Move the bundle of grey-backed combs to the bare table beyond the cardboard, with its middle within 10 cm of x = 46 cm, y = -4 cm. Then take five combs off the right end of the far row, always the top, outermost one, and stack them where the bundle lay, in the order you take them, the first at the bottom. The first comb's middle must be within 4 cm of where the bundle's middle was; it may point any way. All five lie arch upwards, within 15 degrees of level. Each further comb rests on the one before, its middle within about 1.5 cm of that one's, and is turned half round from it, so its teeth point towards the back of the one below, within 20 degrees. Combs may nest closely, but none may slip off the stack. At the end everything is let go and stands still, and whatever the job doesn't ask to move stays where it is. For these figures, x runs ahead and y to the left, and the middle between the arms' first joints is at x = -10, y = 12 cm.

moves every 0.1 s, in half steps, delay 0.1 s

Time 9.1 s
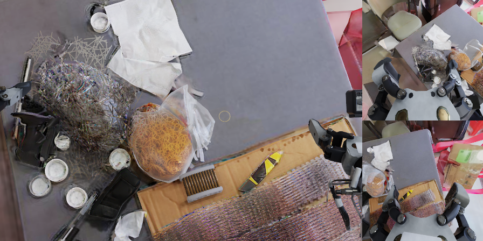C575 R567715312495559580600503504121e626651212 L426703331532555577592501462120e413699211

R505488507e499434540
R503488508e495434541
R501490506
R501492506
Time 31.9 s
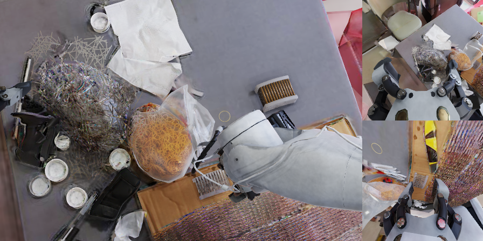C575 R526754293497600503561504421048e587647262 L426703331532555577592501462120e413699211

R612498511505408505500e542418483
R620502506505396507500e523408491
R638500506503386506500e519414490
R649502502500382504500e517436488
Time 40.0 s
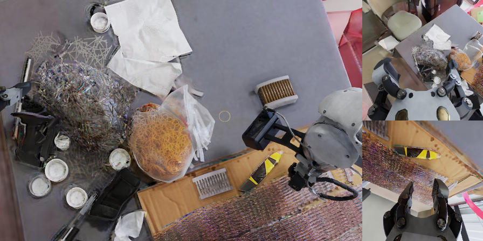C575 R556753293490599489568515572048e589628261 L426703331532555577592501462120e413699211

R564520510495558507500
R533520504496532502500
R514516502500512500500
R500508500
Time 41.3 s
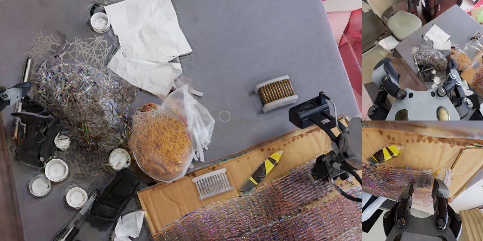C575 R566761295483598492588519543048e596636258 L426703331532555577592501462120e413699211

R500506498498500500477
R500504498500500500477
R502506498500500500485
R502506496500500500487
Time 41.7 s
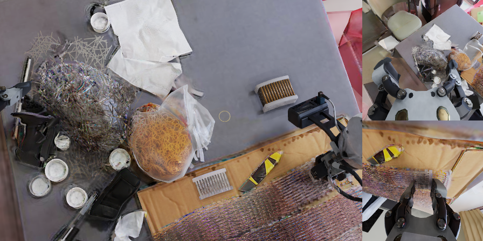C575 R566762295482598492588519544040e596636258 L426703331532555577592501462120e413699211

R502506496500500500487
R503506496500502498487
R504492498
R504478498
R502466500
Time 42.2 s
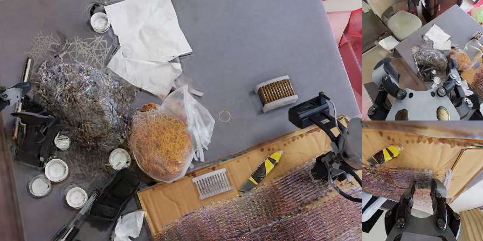C575 R566761295483598492588519543040e597635258 L426703331532555577592501462120e413699211

R501462506
R500478504
R500492502
hold
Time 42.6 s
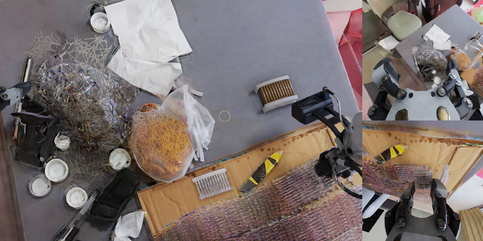C575 R566756296483598492588519543040e598632257 L426703331532555577592501462120e413699211

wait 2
R490498499500512500490
R478498499500526498490
R445494499502552496490
R423492497503574492490
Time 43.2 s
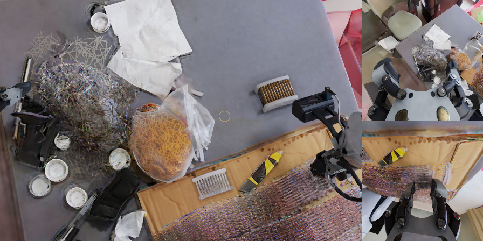C575 R564756295484599495595517528039e598632256 L426703331532555577592501462120e413699211

R406490491501584492490
R402492488499588494490
R398492486497588494490
R398494486493588495490
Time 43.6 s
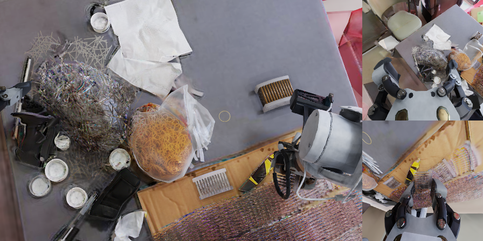C575 R547754295492600504593509466039e598637257 L426703331532555577592501462120e413699211

R393494485494584497490
R391494485492586497490e434532534
R387492479491582495490e415512545
R387490481491582493490e407510543
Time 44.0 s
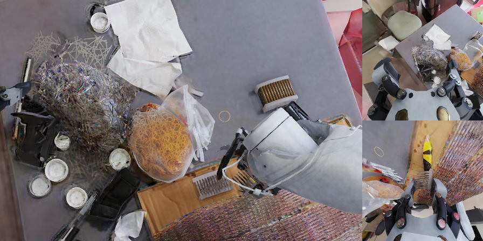C575 R527752294496600503558505419039e591649260 L426703331532555577592501462120e413699211

R411492482493562493490e425514531
R438496485496534497490
R473500497500514498490
R492500499
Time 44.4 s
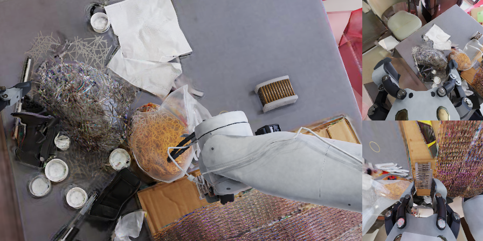C575 R514751291500600501531501405039e580650264 L426703331532555577592501462120e413699211

hold
hold
hold
R500512502
R502524502
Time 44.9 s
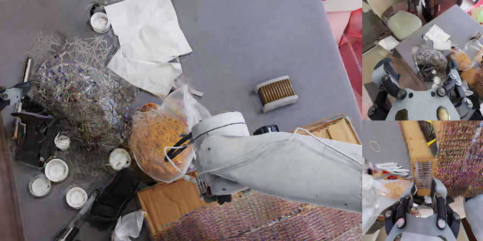C575 R514751291500600501530501405039e580651264 L426703331532555577592501462120e413699211

R504536502
R504544500
R502534498
R500520498
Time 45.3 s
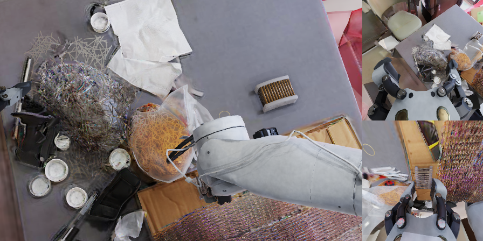C575 R514758292500600501530501405039e578654264 L426703331532555577592501462120e413699211

R500508500500500500514
R500504500500500500510
R500502500500500500507
hold
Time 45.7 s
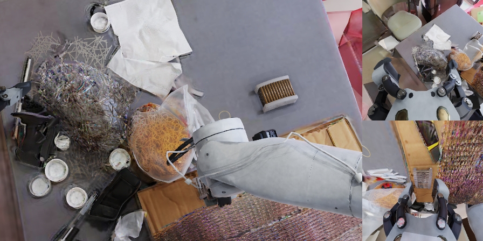C575 R514760291500600501530501405049e578654264 L426703331532555577592501462120e413699211

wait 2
R500492502
R502480502500498502500
R529468505500480502500
R554462510502464502500
R588472516506442501500
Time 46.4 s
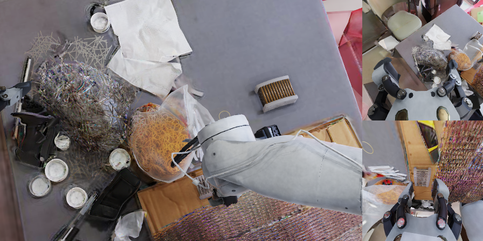C575 R517756291499600501540501408049e582652263 L426703331532555577592501462120e413699211

R606484513506424503500
R610496509506416503500
R601500504507410507500e539420485
R605502499505398507500e521406493
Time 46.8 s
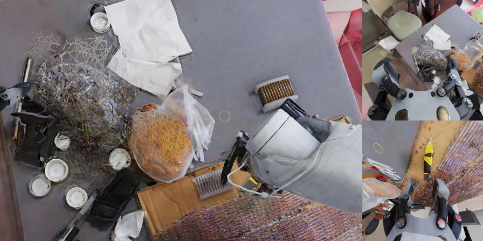C575 R533754294493600505578508439049e594645258 L426703331532555577592501462120e413699211

R623500499503386506500e515412492
R629502497500384504500e513434490
R631504496498388504500e509458491
R605510501498418502500
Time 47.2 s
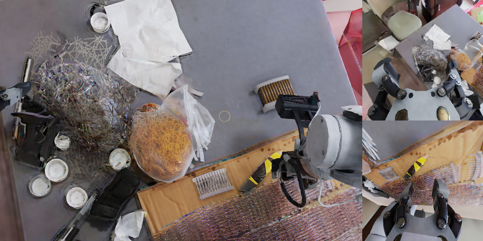C575 R551754293482598498598518508049e597633257 L426703331532555577592501462120e413699211

R573514507500444502500
R537516504500468502500
R518516502500488500500
R502510500
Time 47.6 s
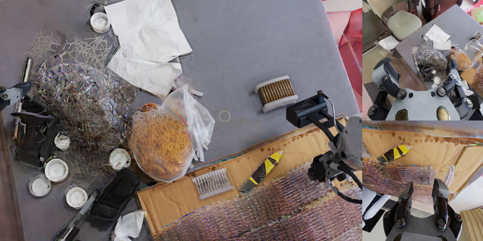C575 R564757294482598492588520543049e597632257 L426703331532555577592501462120e413699211

hold
hold
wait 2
R500506500
R500512500500496500500
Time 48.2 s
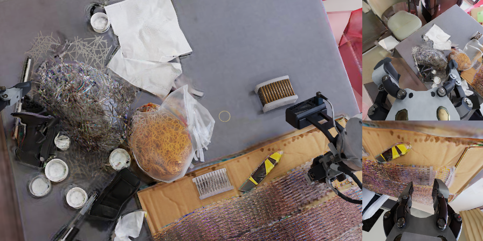C575 R564758294482598492588519543049e596633258 L426703331532555577592501462120e413699211

R500520500
R500522500
R500518496
R500510496
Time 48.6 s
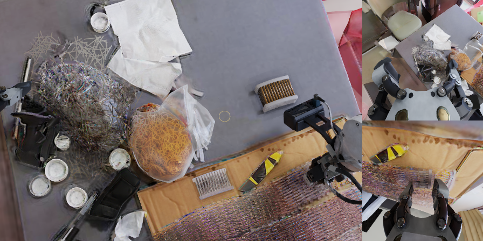C575 R564761294483598491587519545049e595635259 L426703331532555577592501462120e413699211

R500506496500498500477
R500504496500498500477
R504506498500500498484
R506506497500500498487
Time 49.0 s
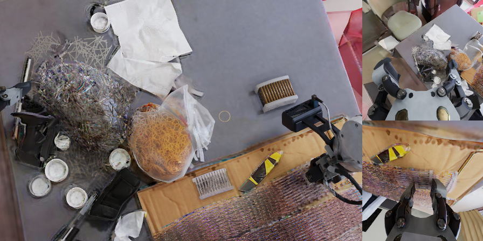C575 R563762294482598491587520546039e595635259 L426703331532555577592501462120e413699211

R506506497500500498487
R505506495500500498487
R506492497
R506478499
R504466502
R503462506
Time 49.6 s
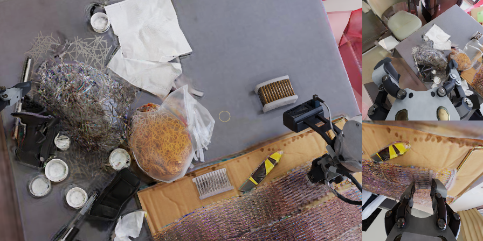C575 R564759294483598491587519546039e596634258 L426703331532555577592501462120e413699211

R502478502
R502492500
hold
hold
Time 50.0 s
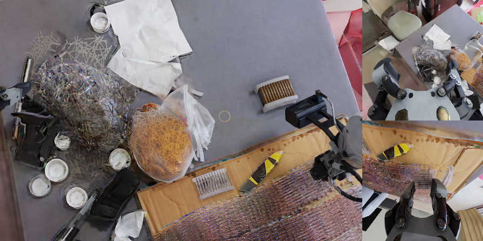C575 R564756294483598491587519546039e596631258 L426703331532555577592501462120e413699211

hold
R490498497500490498490
R477496497502476498490
R449492492503448496490
R430492488507428493490
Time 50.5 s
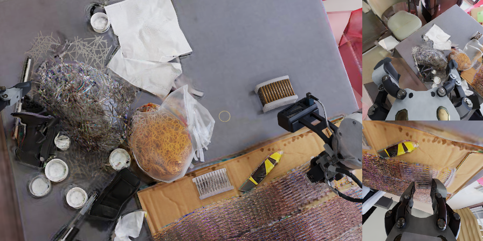C575 R562755293486598490580517557039e593630259 L426703331532555577592501462120e413699211

R414490486509416493490
R412488484509412493490
R408488485509412495490
R406488485510414499490
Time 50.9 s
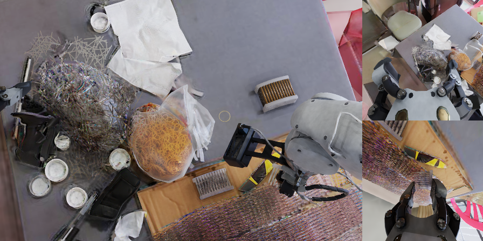C575 R546754291497600491535509593039e580626265 L426703331532555577592501462120e413699211

R402490492510426501490
R401490496508438501490
R399492500506452501490
R402492506504462502490
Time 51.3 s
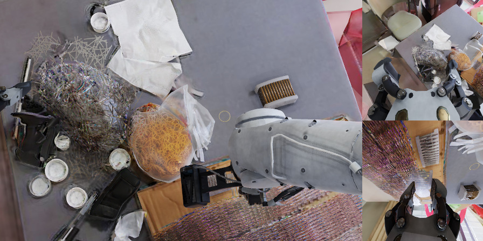C575 R528752290501600497486503599039e565624268 L426703331532555577592501462120e413699211

R428496505502476502490
R452498504502484500490
R478500501500492500490
R490500499e502506502
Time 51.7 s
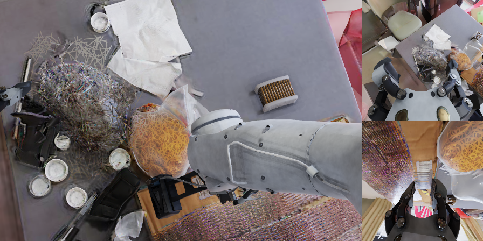C575 R515751291501600499470501595039e557625269 L426703331532555577592501462120e413699211

hold
hold
hold
hold
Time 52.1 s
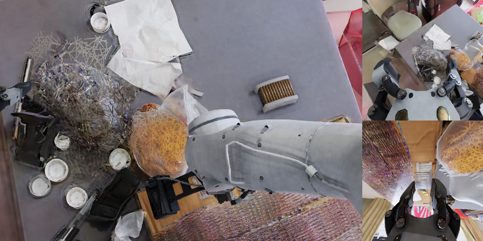C575 R514751291500600499470501595039e557626269 L426703331532555577592501462120e413699211

R500512500
R500522502
R500536500
R500544500
R500534498
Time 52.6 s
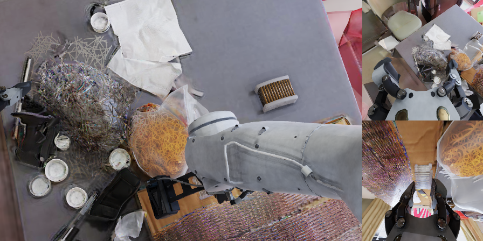C575 R515755291500600499470501595039e556629269 L426703331532555577592501462120e413699211

R500520498
R498508498500500500514
R498504498500500500509
R498502500500500500507
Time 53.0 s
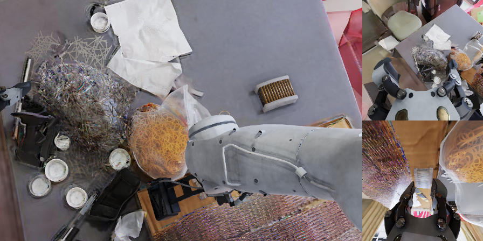C575 R515759291500600499470501595045e555632269 L426703331532555577592501462120e413699211

hold
hold
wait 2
R500490498
R500480498
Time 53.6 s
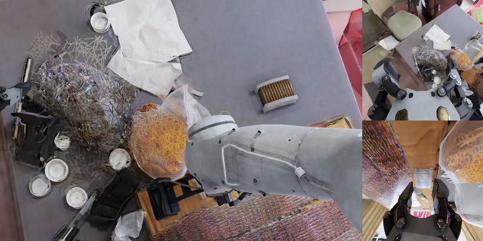C575 R515759291501600499470501595048e555632269 L426703331532555577592501462120e413699211

R507456495502500500506
R515440492502500500506
R526428485500500500516
R534426478500500500513
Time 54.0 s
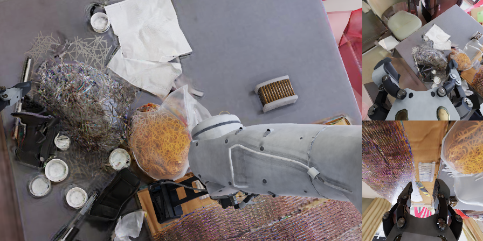C575 R517751289501600499470501595056e558625269 L426703331532555577592501462120e413699211

R528444481502500500512
R519462488502500502506
R509482493
R502492500
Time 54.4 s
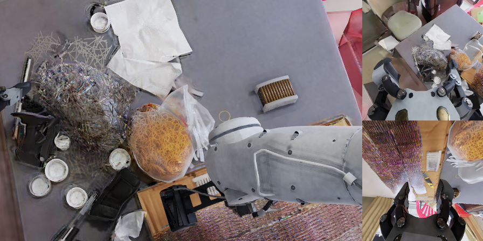C575 R522741285500600499470501595070e564615266 L426703331532555577592501462120e413699211

hold
hold
hold
hold
